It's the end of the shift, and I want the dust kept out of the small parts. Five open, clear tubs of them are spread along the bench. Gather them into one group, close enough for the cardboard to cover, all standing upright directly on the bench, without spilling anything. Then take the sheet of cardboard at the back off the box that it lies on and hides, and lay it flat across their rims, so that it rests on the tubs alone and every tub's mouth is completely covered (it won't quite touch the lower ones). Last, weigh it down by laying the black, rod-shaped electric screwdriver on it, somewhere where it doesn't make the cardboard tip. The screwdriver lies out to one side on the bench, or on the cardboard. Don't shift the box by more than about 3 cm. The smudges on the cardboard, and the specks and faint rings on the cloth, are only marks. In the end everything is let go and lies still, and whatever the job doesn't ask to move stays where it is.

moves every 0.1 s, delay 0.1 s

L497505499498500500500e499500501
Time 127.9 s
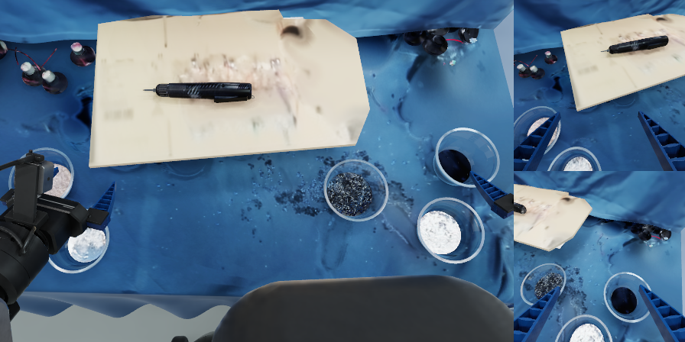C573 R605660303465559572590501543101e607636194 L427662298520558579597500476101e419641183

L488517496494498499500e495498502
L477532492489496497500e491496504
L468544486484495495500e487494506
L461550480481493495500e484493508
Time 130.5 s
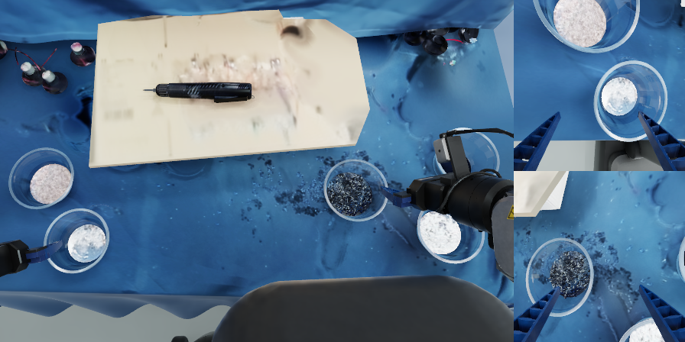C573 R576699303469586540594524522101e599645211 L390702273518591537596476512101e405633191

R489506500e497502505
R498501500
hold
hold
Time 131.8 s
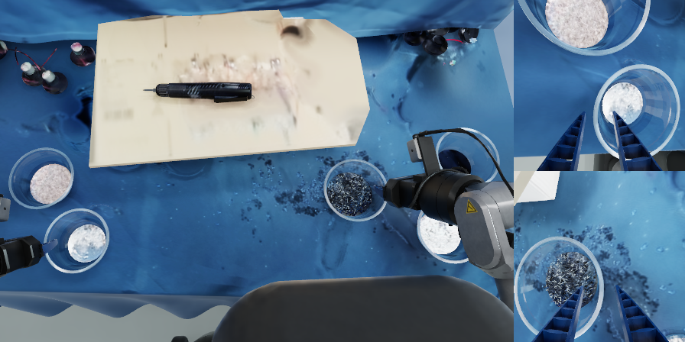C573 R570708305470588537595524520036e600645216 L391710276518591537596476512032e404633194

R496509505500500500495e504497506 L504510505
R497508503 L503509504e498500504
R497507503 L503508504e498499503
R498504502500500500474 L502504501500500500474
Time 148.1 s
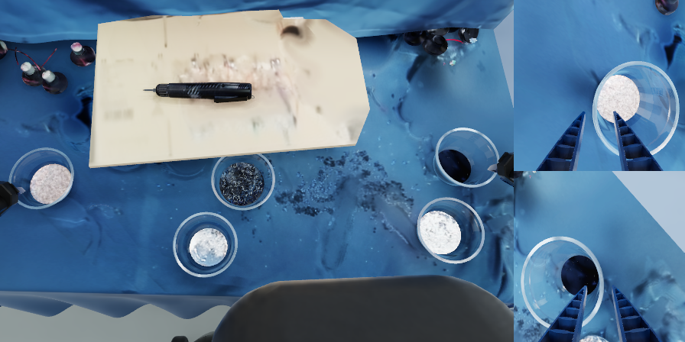C573 R631704311500591542581525447030e611636221 L372705301492588547578476558034e395625208

R499512505 L501510507500500499494
R498510506 L501509507
R498510505 L500509506
R499509504 L501508506
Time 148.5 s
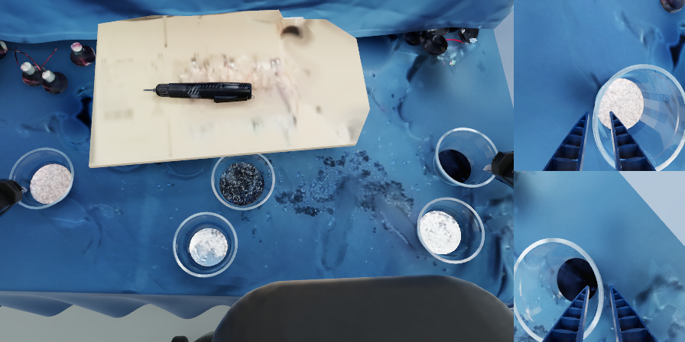C573 R631709313499591541581524447026e610636224 L372709303492588547578476558026e396627212

R499508503 L501506505
R499504502500500500474 L501503504500500500474
R499501501500500500474 L502501502500500500474
R500500501500500499487 L502500501500500500487
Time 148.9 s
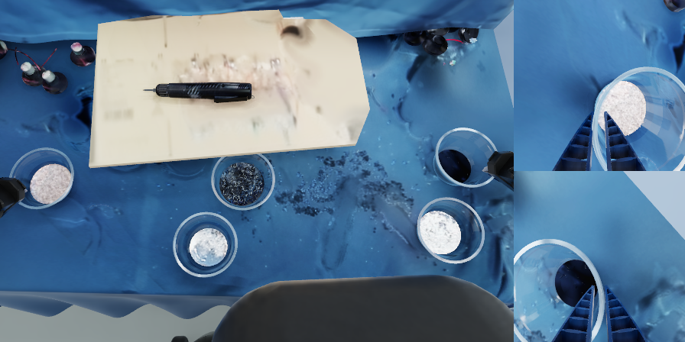C573 R630711314499591541581525447007e610636225 L371711304492588546578476558008e397628214

L501499501
hold
hold
hold
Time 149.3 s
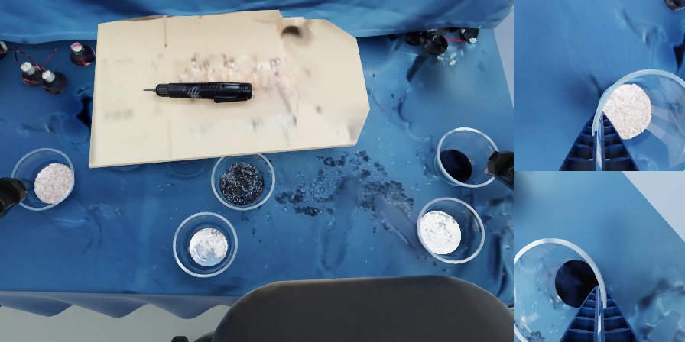C573 R631711314500591541582524447002e610636225 L372711304492588546578477558004e397628214

hold
R499495500 L501493501
R499489500 L500487501
R501485499 L499485501
R503484499 L499485500
R502486499 L499487500
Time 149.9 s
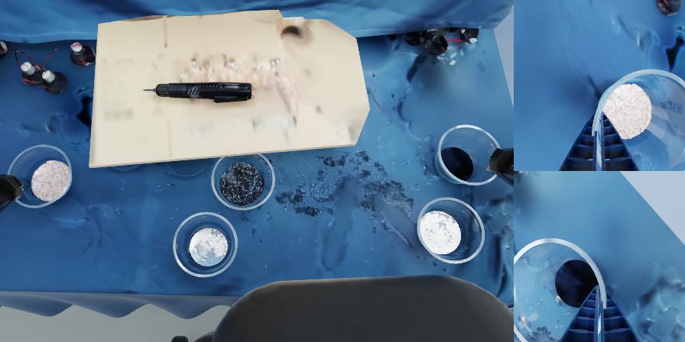C573 R630707314500591541582524448002e610636225 L372707305492588546578476558004e395627213

R502493499 L499493500
R501498499 L499498499
hold
hold
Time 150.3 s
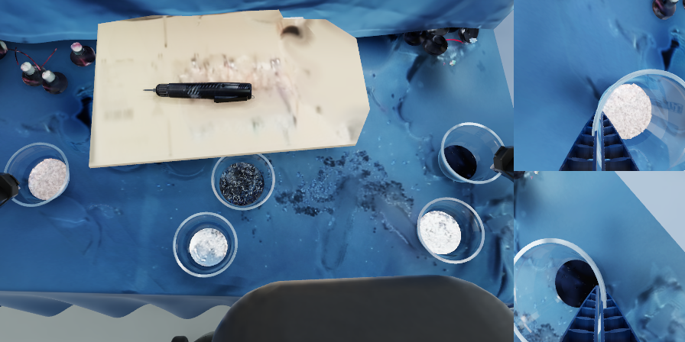C573 R630704314500591541582524448002e611635224 L372704304492588546578476558004e395625212

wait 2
R495499499500499500498 L506500500500501500497
R490499499500497500499 L512500501500503500497
R487500499500497500498 L515501501500504500497
R486502498499497500498 L515502500500503500497
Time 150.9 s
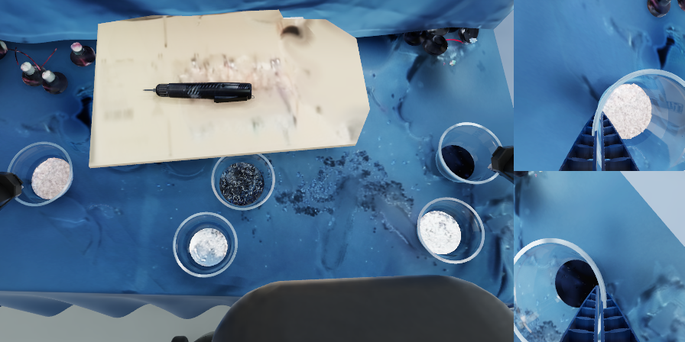C573 R628704314499591542583524449002e611635224 L375704305493588547579476556004e395625212

R486502498499496500498 L515502500500503500497
R492501498 L510502499
R491501498500497500498 L510502499500502500497
R488501498500497500498e503497496 L513502500500503500497
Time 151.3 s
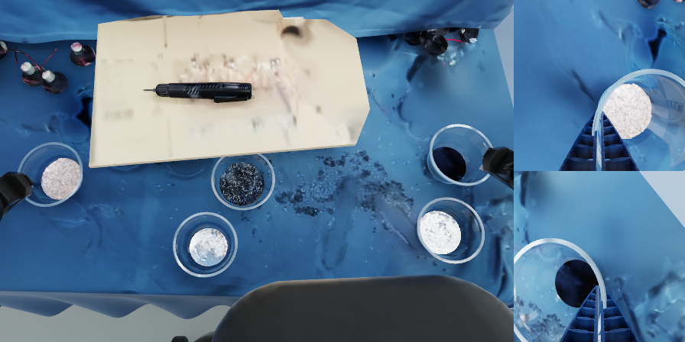C573 R623704314497591541585524453002e611636223 L380704305495588548581476553004e395626211

R485501498500496500498e504497496 L516502500500504500497
R487501498500496500498 L515501500499503500497
R487501499500497500498 L515502500499503500497
R491501499 L510501501
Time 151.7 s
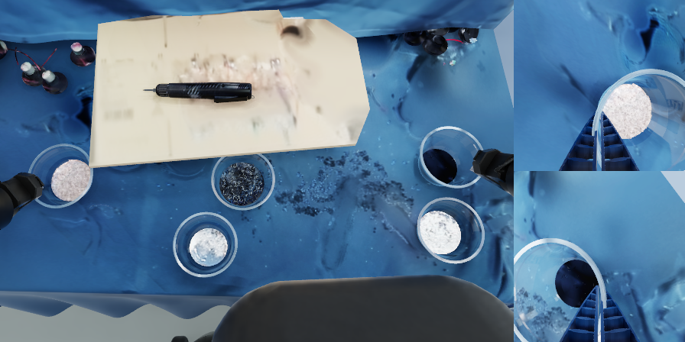C573 R618704313495591541587524457002e611635221 L385704305497588547583476550004e395626210

R490501499500497500498 L508501501500502500497
R488501498499496500498 L509501501
R485501498499496500498 L511501501500502500497
R484501498500496500498 L511501501501503500497
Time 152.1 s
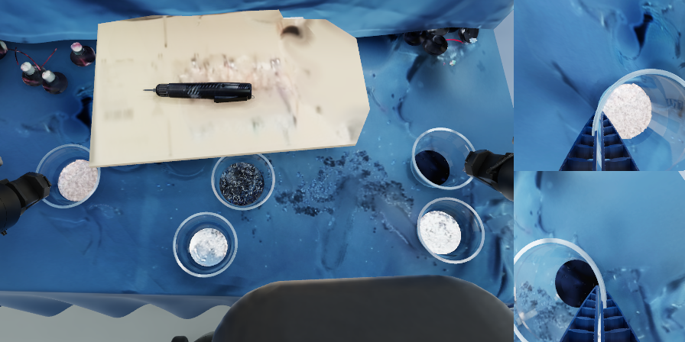C573 R614704313493591540588524460002e611636221 L389704305498588547585476548004e396627210

R484501498500496500498e503497498 L510501500
R485501498500496500498e504496498 L510502500500502500497
R486500499500496499498 L510501500499503500497
R485500498500496500498 L510501501
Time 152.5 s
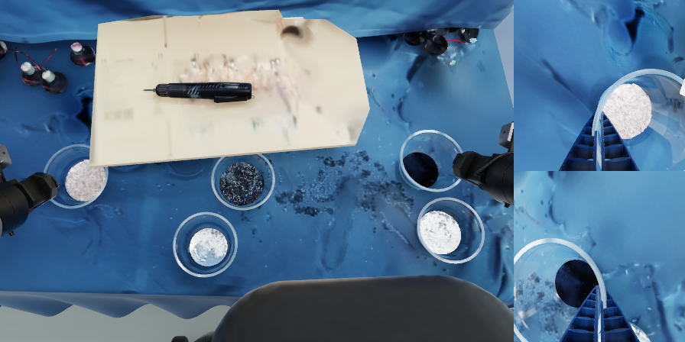C573 R608704312491591540590524465002e611635220 L393704305500588547586476545004e396627209

R485501497500496500498 L510500502500502500497
R485501496500496500498 L511500501501503500497
R485501496499496500498 L511501501
R485501496499496500498 L510502500500502500497
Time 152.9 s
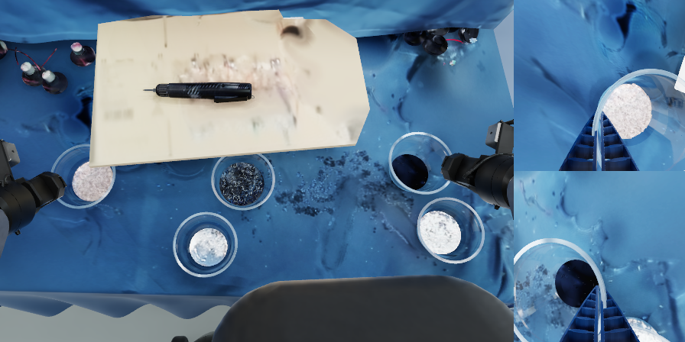C573 R602704311489591540592524470002e611636220 L397704306501588548588476542004e396628210

R485501497500496500498 L510501500499502499497
R485501497500496500498e503497499 L511500501500503500497
R485501496500496500498e504496499 L511500502
R486500497500495499498 L510501501500502500497
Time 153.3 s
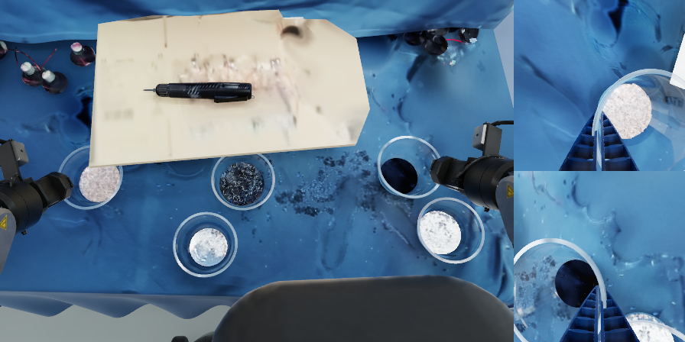C573 R596704310487591539594524474002e611636219 L400704306503588547589476539004e396628210

R486501496500496500498 L510501501500502500497
R486501495500496500498 L511500502500503500497
R486501494500496500498 L511501501
R486501494500496500498 L511501501500502500497
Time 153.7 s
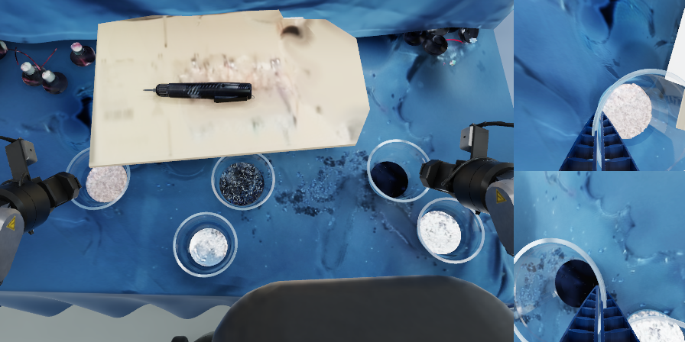C573 R590704309485591538595524480002e611636219 L404704306504588547590477537004e397629210

R486501494500496500498 L511501501500503500497
R485501494500496500498e503497499 L511500502
R486501494500496499498e504496500 L511500502500502499497
R487501494500496499498 L511500502501503499497
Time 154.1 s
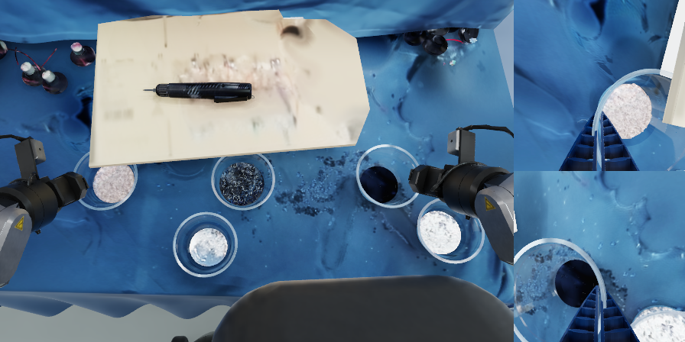C573 R584704307483591538596525485002e611636218 L408704306505588547591477534004e397629211

R486501494500496500498 L511500501
R486500494500496500498 L512501501500502500497
R486501493499496500498 L511502500500502500497
R486501493499496500498 L511500501500503500497
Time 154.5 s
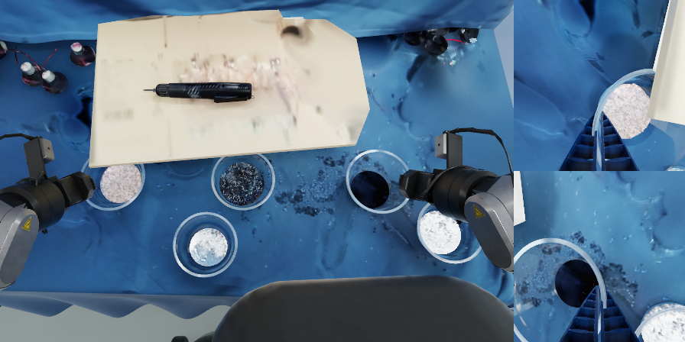C573 R579704304481591537597524490002e611636218 L412704306507588547592476531004e398630211

R486500494500496500498 L510500501
R485500495501496500498 L510500502500502500497
R486501494500496500498e503497501 L511500502500502500497
R486501493500496500498e503496502 L511500502500503500497
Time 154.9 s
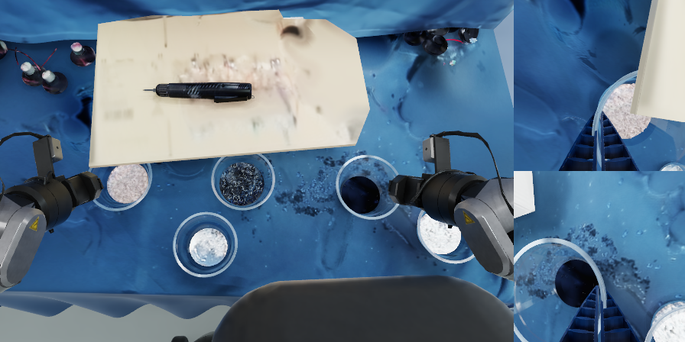C573 R573704302479591535597524495002e611636218 L415704307508588546593476528004e398631212

R486500495500496500498 L511501501
R485500495500496500498 L511501501501502500497
R486500495500496500498 L512500501501503500497
R486500494500496500498 L511500501
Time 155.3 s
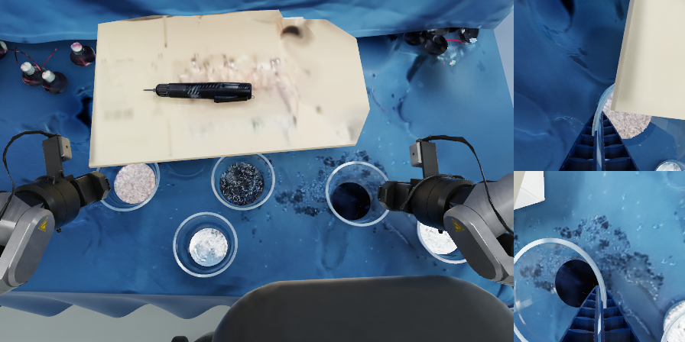C573 R568704300477591534597524501002e611636218 L419704307510588546594476525004e399632212

R486500494500496500498 L511500501500502500497
R485500494500496500498 L511500502500503500497
R485500495500496500498e502498505 L511500502
R485500495500496500498e503497505 L511500502500502500497
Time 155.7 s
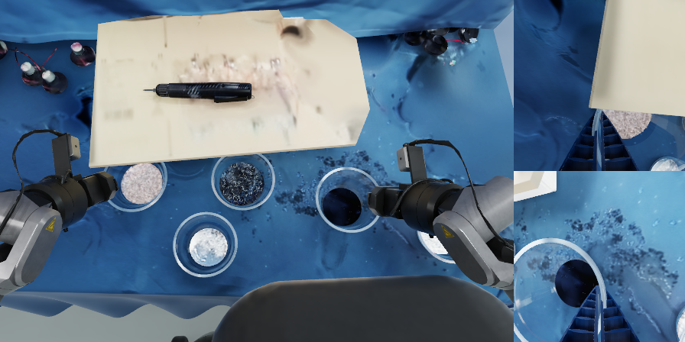C573 R562704297475591532597524505002e610637218 L423704307511588546595476522004e399632213

R486499495501495499498 L511501501500503499497
R486499495501495500498 L511500502
R486500494500496500498 L511500501500502500497
R486500495500496500498 L511500501500503500497
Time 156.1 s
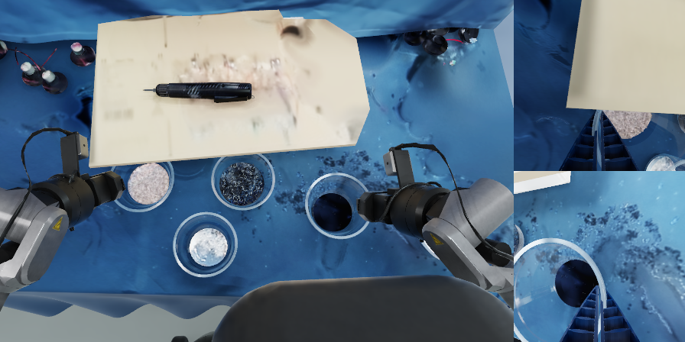C573 R557704295474591531596524511002e610636220 L427704307513588545595476519004e400633214

R485500495500496500498 L511500502
R485500495500496500498 L512500502500502500497
R485500494500496500498e501498507 L512500501501503500497
R486499494501496500498e503497507 L511500501
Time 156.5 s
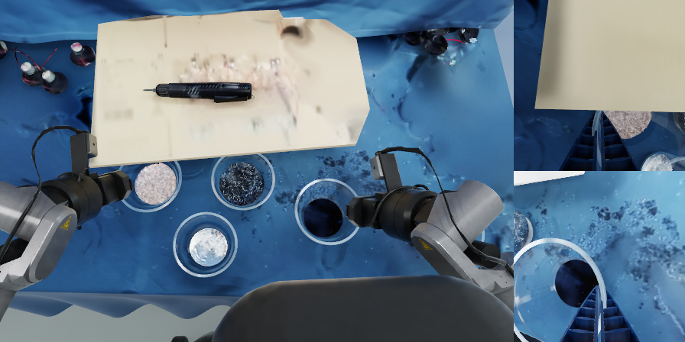C573 R551704292472591529596524516002e609638221 L431704308514588545596476516004e401634216

R486499495501495500498 L509501501
R485500495500496500498 L508501501500501500497
R486500495500496500498 L508500501
R485499495500496500498 L508499501500502500497
